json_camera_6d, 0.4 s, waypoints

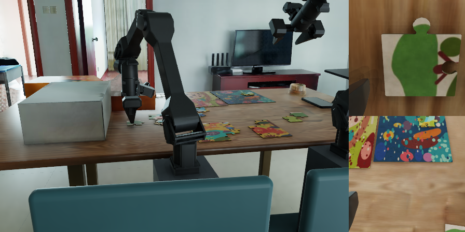R 403 -268 1055, -17 42 89, 98 -3 20, 85. L -156 4 1056, 0 96 28, 20 28 -94, 73. Camera 333, 0 -96 -29
{"right": {"position": [0.403, -0.268, 1.055], "rotation": [-0.114, -0.909, 0.401, 0.979, -0.035, 0.199], "gripper": 0.085}, "left": {"position": [-0.156, 0.004, 1.056], "rotation": [0.980, -0.055, 0.191, 0.199, 0.280, -0.939], "gripper": 0.073}}

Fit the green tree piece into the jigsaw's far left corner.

{"right": {"position": [0.403, -0.268, 1.055], "rotation": [-0.114, -0.909, 0.401, 0.979, -0.035, 0.199], "gripper": 0.085}, "left": {"position": [-0.157, 0.018, 1.060], "rotation": [0.979, -0.057, 0.197, 0.205, 0.279, -0.938], "gripper": 0.074}}
